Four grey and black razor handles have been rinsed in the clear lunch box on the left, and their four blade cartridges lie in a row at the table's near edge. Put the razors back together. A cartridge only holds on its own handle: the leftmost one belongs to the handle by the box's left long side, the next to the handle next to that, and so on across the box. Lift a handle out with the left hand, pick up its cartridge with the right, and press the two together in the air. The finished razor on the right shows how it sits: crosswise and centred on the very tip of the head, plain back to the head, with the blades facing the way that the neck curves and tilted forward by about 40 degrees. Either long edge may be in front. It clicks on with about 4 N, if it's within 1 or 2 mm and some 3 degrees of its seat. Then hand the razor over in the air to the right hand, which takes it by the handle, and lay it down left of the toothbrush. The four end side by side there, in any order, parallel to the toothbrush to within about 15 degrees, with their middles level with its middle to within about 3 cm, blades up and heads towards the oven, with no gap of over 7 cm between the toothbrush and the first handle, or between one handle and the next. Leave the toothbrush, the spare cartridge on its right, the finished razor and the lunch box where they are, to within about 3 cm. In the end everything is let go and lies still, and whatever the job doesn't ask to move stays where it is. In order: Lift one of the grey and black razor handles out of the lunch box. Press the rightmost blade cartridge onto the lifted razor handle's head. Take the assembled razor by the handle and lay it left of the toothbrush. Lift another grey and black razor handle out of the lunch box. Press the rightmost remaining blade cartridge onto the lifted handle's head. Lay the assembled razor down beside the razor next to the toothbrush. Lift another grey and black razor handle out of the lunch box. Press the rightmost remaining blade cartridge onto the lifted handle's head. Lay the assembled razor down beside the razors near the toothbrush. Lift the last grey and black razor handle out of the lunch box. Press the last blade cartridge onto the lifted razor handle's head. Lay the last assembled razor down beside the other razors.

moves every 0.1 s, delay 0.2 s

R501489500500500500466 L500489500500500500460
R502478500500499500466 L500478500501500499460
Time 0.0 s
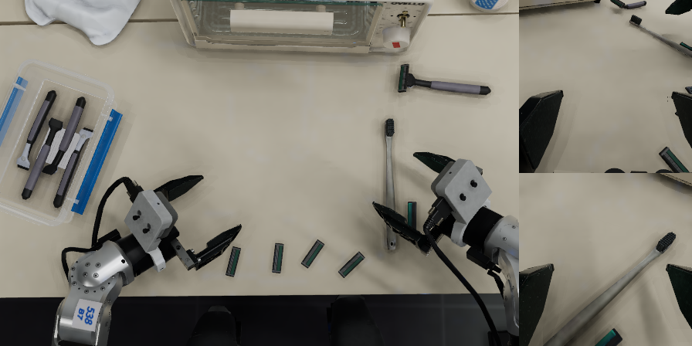C581 R537698280428544555565514575082e570678208 L483699272579531553560477423082e440687202

R496485500502501500480 L491481511497500502460
R489498501504502500500 L480492522494499505469
R487508501505503499500 L473501528490498507481
R487511498505503497500 L470504527488496508493
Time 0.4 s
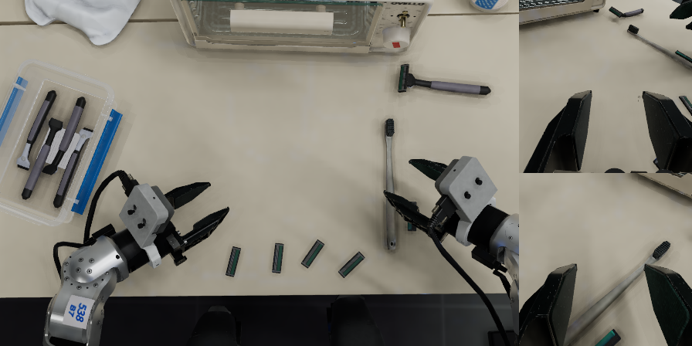C581 R537694280429543555566513574049e571677209 L482693274579532552560477423032e438686206

R487511495505504497500 L468503527487496509500
R487509494505504497500 L470503523487496508500
R488506491505504497500 L468500521486495509500
R489505486505504497500 L466497521485495511500
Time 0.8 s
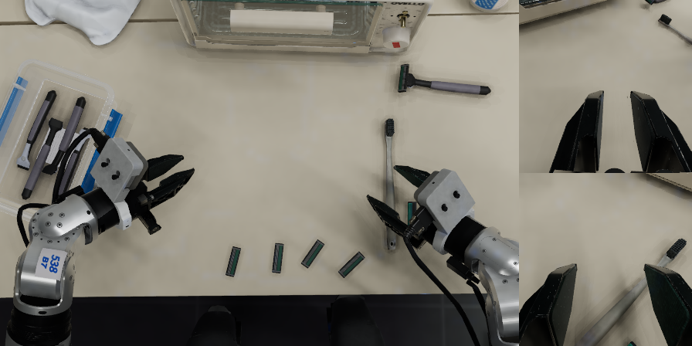C581 R533698279432542561570509571049e568681205 L472693284574546549564475427020e433680219

R491502488504503498500 L472497516488495509500
R492498486504502498500 L471497512487493510500
R493497481504502498500 L467492512486492512500
R495497475502502497500 L460488512485490514500
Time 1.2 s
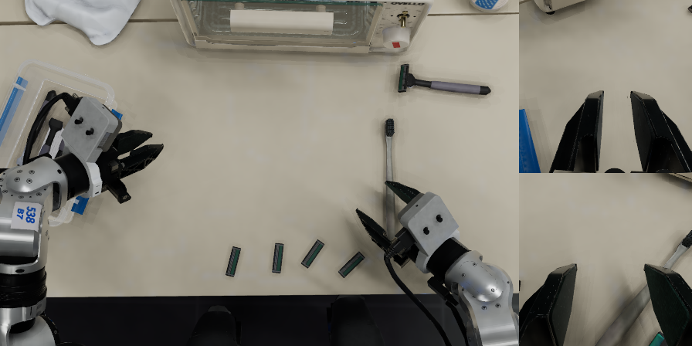C581 R530701275437542565573505568049e565682199 L463692290567559544569472433020e430671228

R496495475502501497500 L458493507484488514500
R498495475501499497500 L458497503483487513500
R501495477501499497500 L458497501484487514500
R500496477499499496500 L459499497484487514500
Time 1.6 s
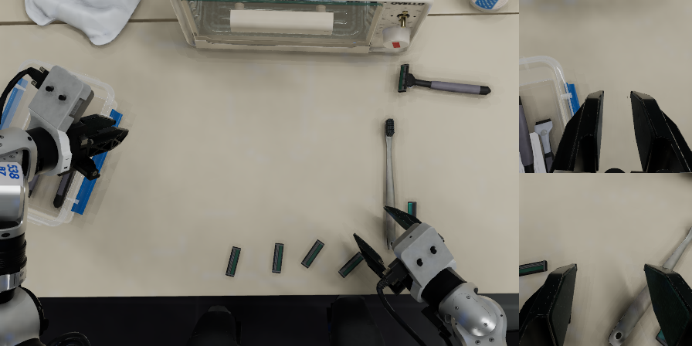C581 R530701266440543568575501566049e563678189 L451688294552577537579473445020e430658236

R499496479498498496500 L462500494486488513500
R498496484498498498500 L471500494490490510500
R496497486497499498500 L477500493492492507500
R493497485496500498500 L483498494494494505500
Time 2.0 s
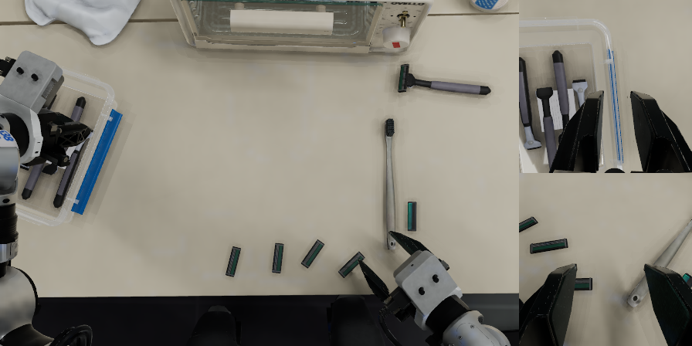C581 R531700258442547567575499566049e563673182 L440687293536589527588477459020e432650240

R493498485495500498500e506486493 L485497495496495505500
R494499487495500498500e507487495 L487497496497496504500
R493499489496500500500 L489496497498496504500
R492498489496501501500 L490495498498496503500
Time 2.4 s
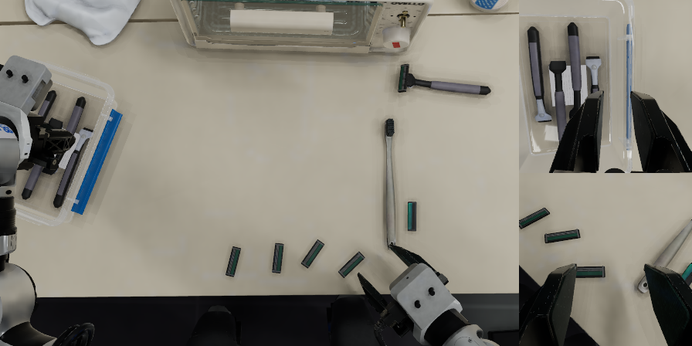C581 R530699254444552565575498566049e564670179 L435689290530593521591479465020e433648241

R493499489496500501500 L490495498498496503500
R492499488496500501500 L490495498498496503500
R491496492e525471512 L492495499499497502500
R491495494499500503500e516480509 L494495501501497502500e500491499
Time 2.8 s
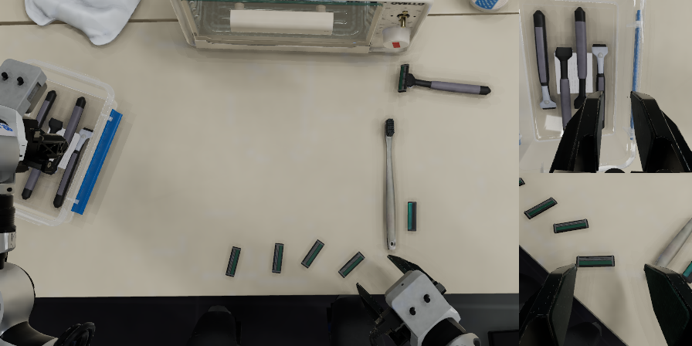C581 R530700251447557563576499565049e567665179 L433689289526595517593480468020e433647241

R493495498499501504500 L495495502e499492499
R495497497499501503500 L499496502
R495498497 L499497502
R495498497 L498495502
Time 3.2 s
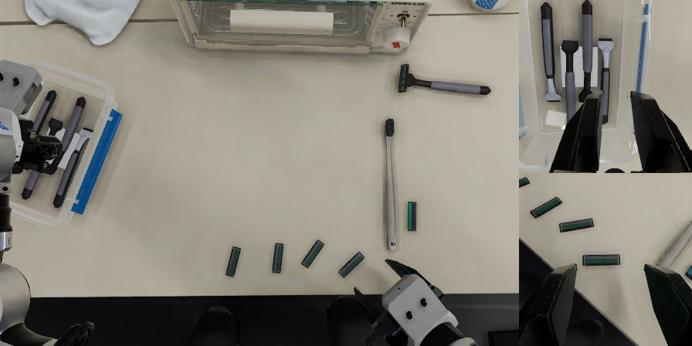C581 R529699250447557562576499565049e573659182 L432689288524596516594482470020e433645241

R495497498 L497495502
R496497498 L498496502
R496496499 L499498501
R496496499
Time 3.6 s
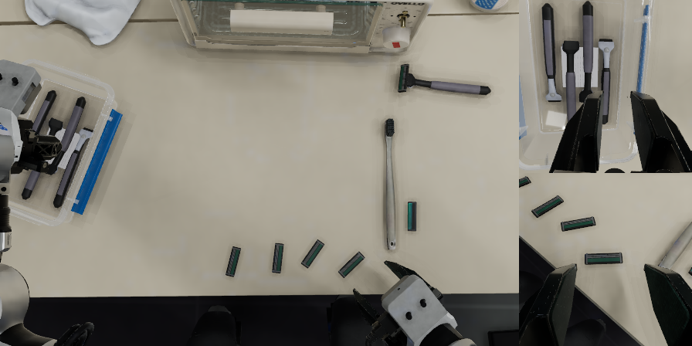C581 R529700250447558562576500565049e573659182 L431688288524596517594482470020e433645241

R495495500
R495495500
R496495500
R495495500
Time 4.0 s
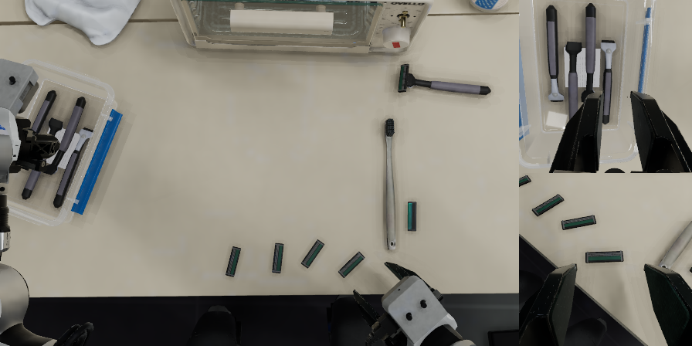C581 R529700249447558562576501564049e573658182 L431687288523596518594483471020e433645241

R496495500
R496496500
R496496500
R496496500
R496496500
R496496500
R496496500
R496496500
R496496500
R496496501
R497495501
R497496500
R497496500
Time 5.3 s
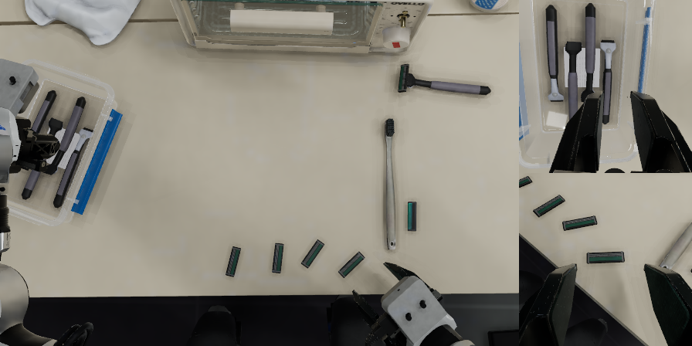C581 R529700249447558562576501565049e573658182 L431687288523596518594483470020e433645241

R496496500
R496496500
R495508502501497501500 L502512499494503502500
R494518503501495501500 L503522498489505504500
R499524502500497500500 L501523497489505505500
R513531499495502496500 L496518498494502505500
R523537498491506493500 L496516499498501503500
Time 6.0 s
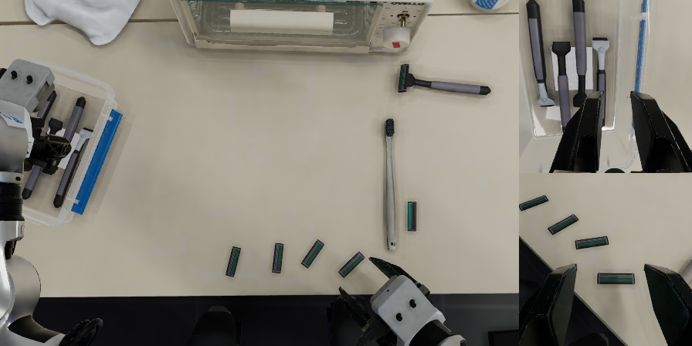C581 R524698250441552562572501569049e573661183 L433691288524596511593481468020e435646244

R528539499490507491500 L497516500
R529538500490507491500e504497505 L499512501
R529538500490507491500e505496505 L501509502
R529538500490508492500 L501508501
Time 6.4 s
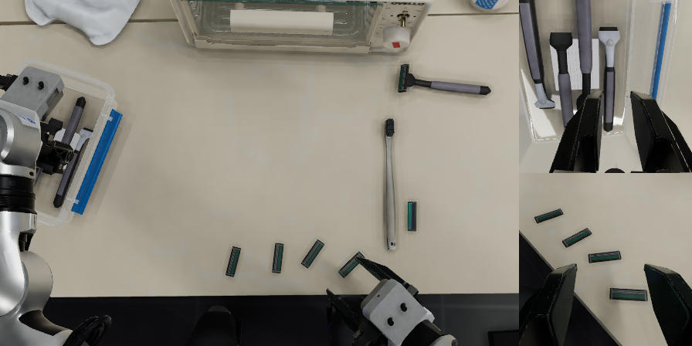C581 R520696250435547560569500573049e573662184 L432699287520598505593483468020e437649245

R530539500489509492500 L501508501
R530538500490508492500 L500508501
R526533500491507492500 L501508501
R522527500493506493500 L500505501
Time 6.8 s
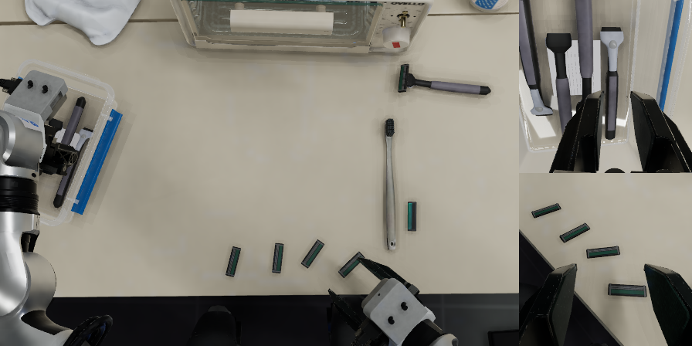C581 R521698250437549560569501572049e574662185 L432702287520598505593483468020e437651245

R517521499494504495500 L501502501
R514517499495503496500
R509511499497502497500
R505505500
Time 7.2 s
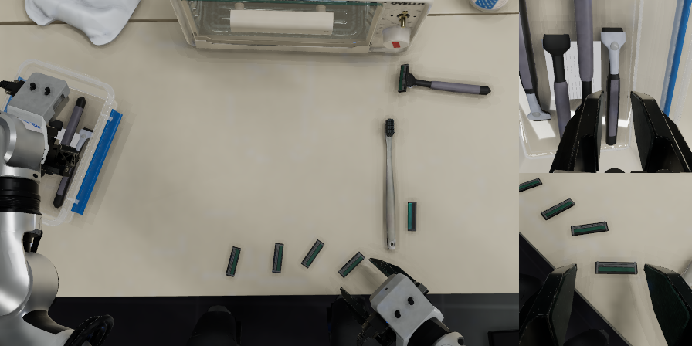C581 R525703250442554560572501569049e574662185 L432703287520598506593483468020e437652245

R503502500
R502502500
hold
hold
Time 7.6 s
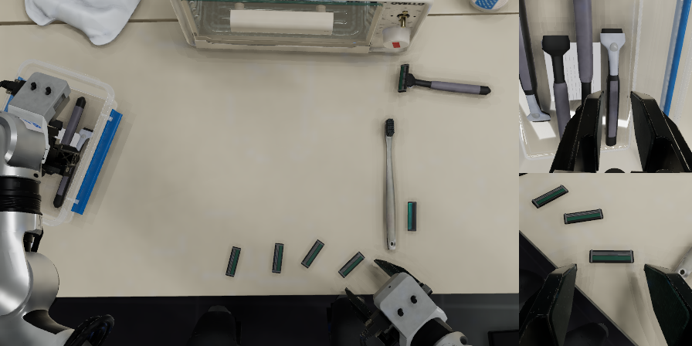C581 R527705250443556560573501568049e574662185 L432703287520598506593483468020e437652245

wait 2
R497503504 L500504501
R495506507 L500507501500499499500
R494508506 L500508500
R495508503 L499508499
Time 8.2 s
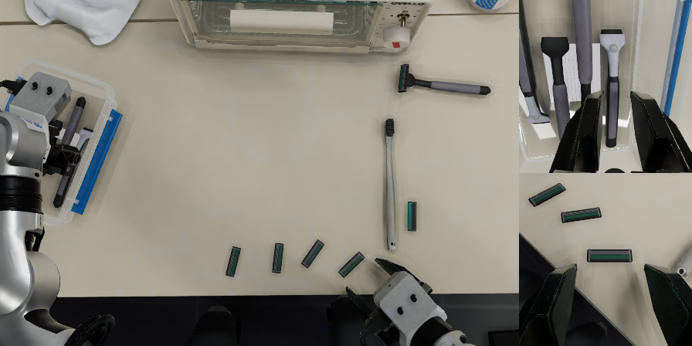C581 R527706251443556560573501568049e574662186 L432704288520598505593483467020e437652246

R495506503 L500508500
R495505503 L500508500
R498505501 L500508500
R501506499 L500509499
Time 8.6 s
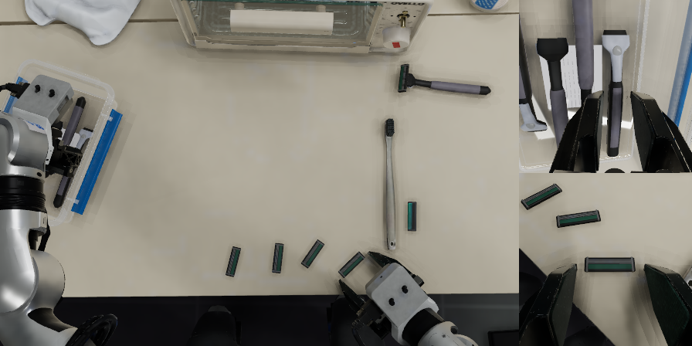C581 R525708253443557560573501568049e573666188 L432707288521598506593482468020e438654246

R501504499 L500507499
R500502499 L500503500
R499502498 L500501500
R499502498
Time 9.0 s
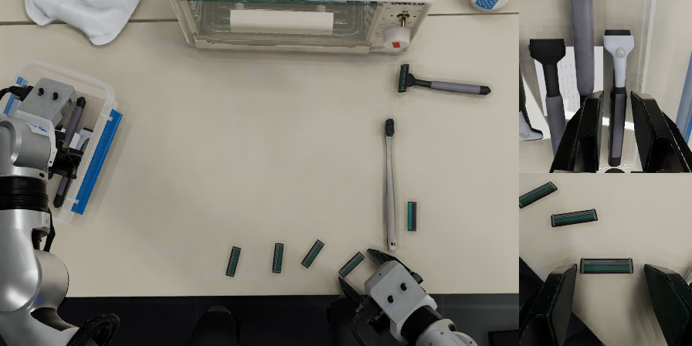C581 R525709254444556561574501568049e573667188 L432709288521598506593482468020e438655246

R499502498e503498502
R499502498e503498502
R499502498
R500502499
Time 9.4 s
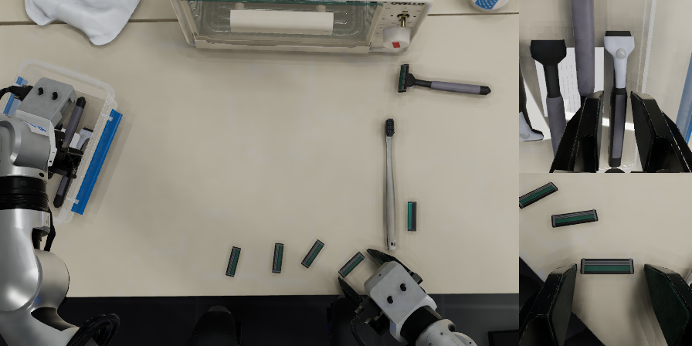C581 R525709254444556561573500568049e573667189 L432709288521598506593482468020e438655246

R501502499
R501502499
hold
R501502499 L500501499499500500481
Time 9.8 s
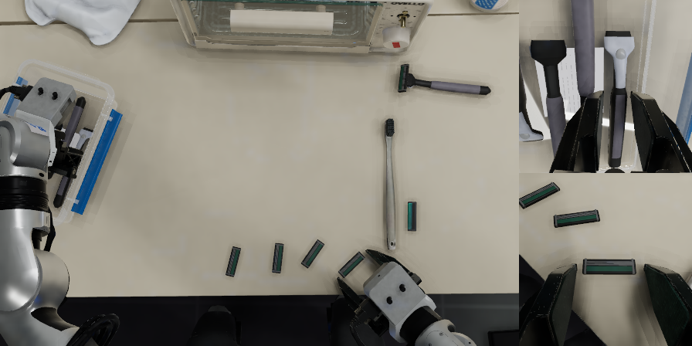C581 R525709253443556561573500568049e573667189 L432709288521598506593482468020e438655246

R501503499 L500501499499500500481
R501503499500500499460 L500501499499500500490
R501503499500500499460 L500500500500500500490
R501502499500500499463 L500500500500500500490
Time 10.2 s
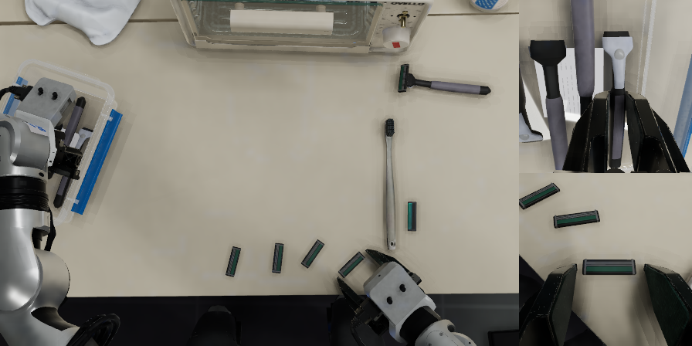C581 R525709254443555561573501568043e573667189 L432709288521598506593482468011e438655246

R501502499499500499463
R501502499500500499463
R501502499
R501502499
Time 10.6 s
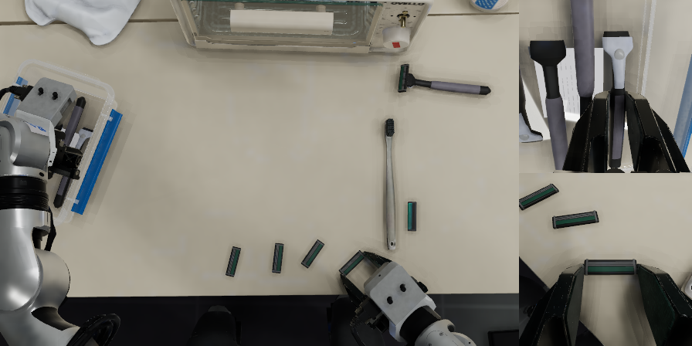C581 R525709254443555561573500568038e573667189 L432709288521598506593482468011e438655246

R501502499
R501502499
R501502499
R501502499
R501502499
R501502499
R502496497500499501490 L501488500
R502489495502498502490 L501476499500501500490
R497484509502496506490 L502465502503502500490
R490478526503495510490 L499460505507502501490
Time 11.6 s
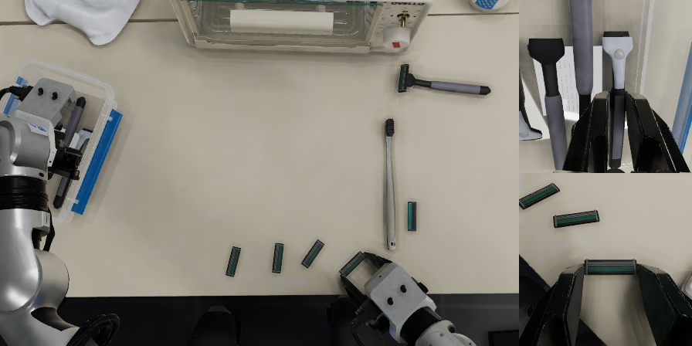C581 R525709253443555561573501568038e574667189 L433708287522597505593481468011e438654246

R487477534504495512490 L500463506508502501490
R486480531501496512490 L505469511510505501490
R483480531500496513490 L509473515512507501490
R482480529499496512490 L509476517513507501490
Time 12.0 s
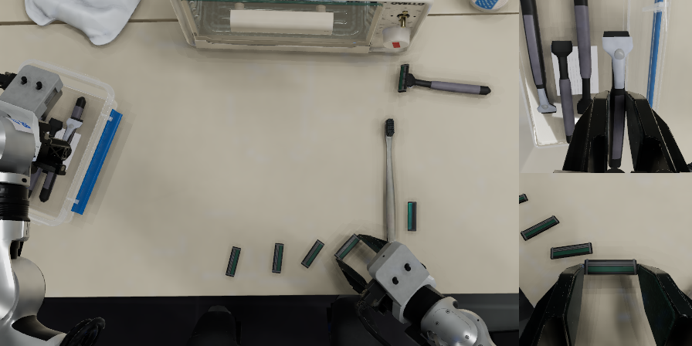C581 R523704259436550558569506572038e575668194 L432697288521597510592483465011e435649244

R485484524497499512490 L516475521517510502490
R487486521496501512490 L524474526519512502490
R489487521495503512490 L530474527521514502490
R491489522494504511490 L530476526520514503490
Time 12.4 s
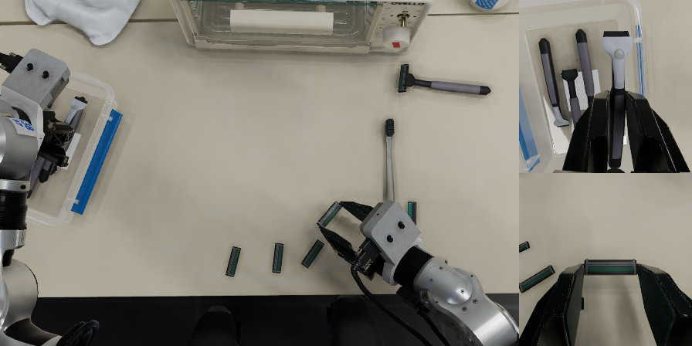C581 R517699269427543554565516574038e574674205 L435690293519596520589491455011e434647243

R491490522493503512490 L531478523521515504490
R490490523493503514490 L531480521521515506490
R490490523493502515490 L531481519521515506490
R490489523493501515490 L531480518522514506490
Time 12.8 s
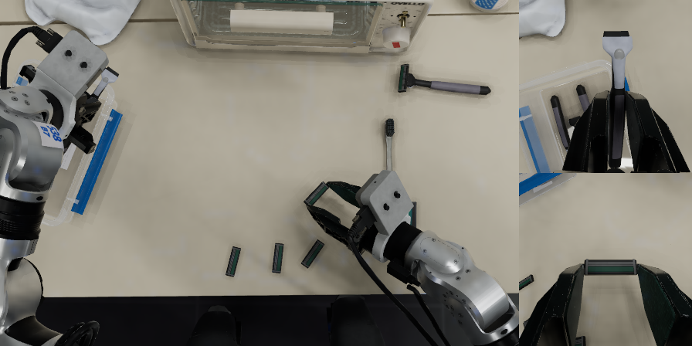C581 R512697276423538552564534569038e570678213 L446684301519591538579509439011e434648243

R492488523494501514490 L529481515522513506490
R493487522494502514490 L529481514522513507490
R494485521494502513490 L528480513523513507490
R495483521494501513490 L526480512524512507490
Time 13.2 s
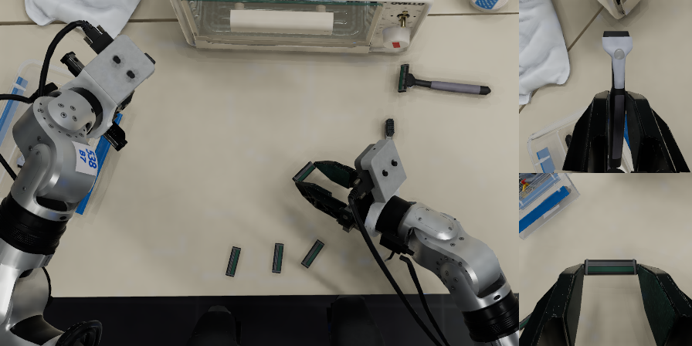C581 R509697282419531549558551563038e566680220 L457682306519583552565529430011e435652243

R496481521495501513490 L524481509525511507490
R497481521495501514490 L525481508525511507490
R498480519495501514490 L525482507525511507490
R499480519495501514490 L524482506525510508490
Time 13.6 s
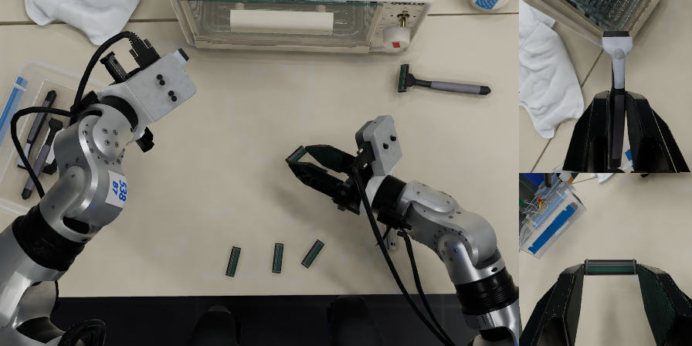C581 R506695288415526546551565556038e563681225 L466680308521572567551550430011e435656243

R500479518495502513490 L523486504525509508490
R501479518495502513490 L524486503526509507490
R502478517495502513490 L523487501526509507490
R502478517495501514490 L523486500527508507490
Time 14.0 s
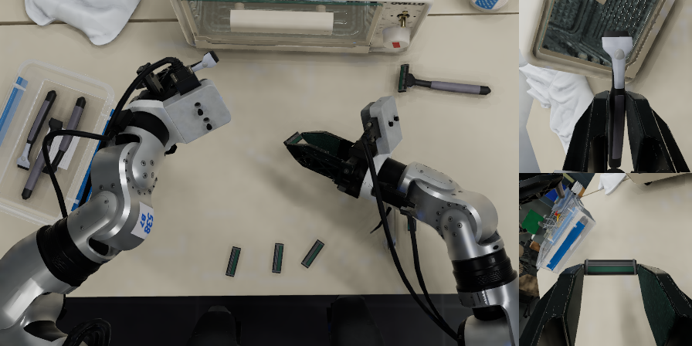C581 R506693291413521544543576549038e561680230 L473679309523558578538569438011e435660242

R502476516495501514490 L521487499527507507490
R502476515495501513490 L520488499527507506490
R502475514496501513490 L517489498527506506490
R502474514496501514490 L516489497527506506490
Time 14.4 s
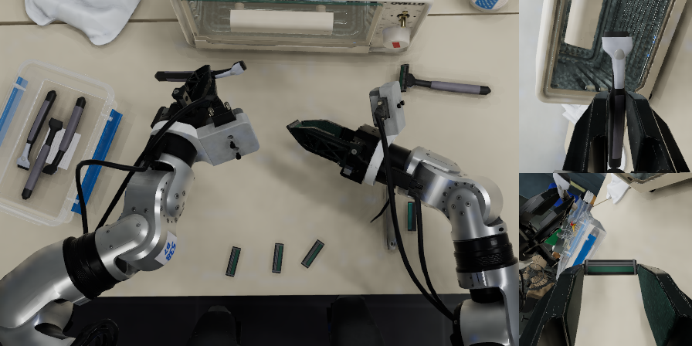C581 R506690295410514542532587539038e560679234 L482679308526536589523588458011e436666240

R502474513496501514490 L513490497526504507490
R502475511496501512490 L511490497524504507490
R502477510499501510490 L507491498519503505490
R502479509500501508490 L505491497516502504490
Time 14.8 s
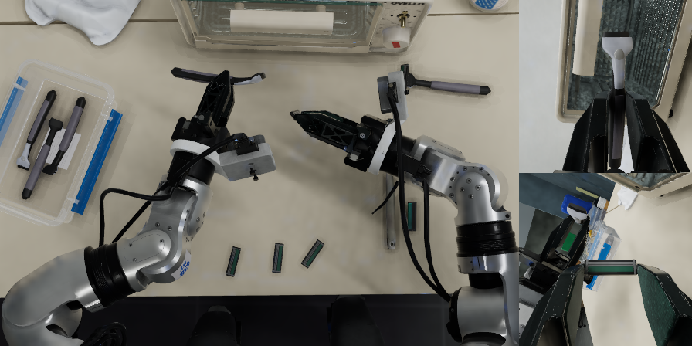C581 R507687298409507541520593529038e559677237 L487680307530514594512597481011e438670239

R501479508501501508490 L506491496514502503490
R501478508501500508490 L507490496515502503490
R501478508501500508490 L506490496514502503490
R501480508502501506490e492499507 L505491497511502501490
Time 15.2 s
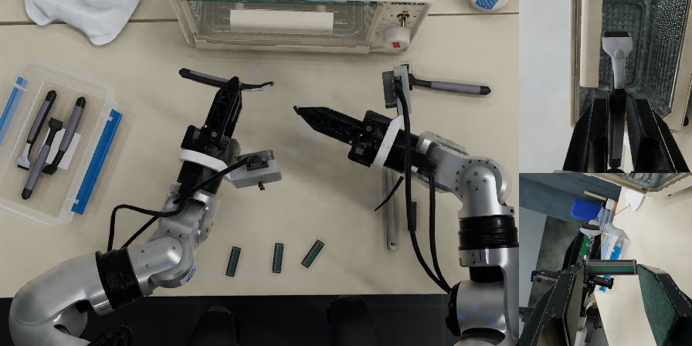C581 R507685298409503540514596524038e558676239 L490680305533502595505600496011e439672238

R501482507503501505490e493501505 L502490498508501500490
R502486507504502502490 L501491500505501499490
R502488507504502500490 L501490500504501499490
R500487507504502501490 L501490500503500499490
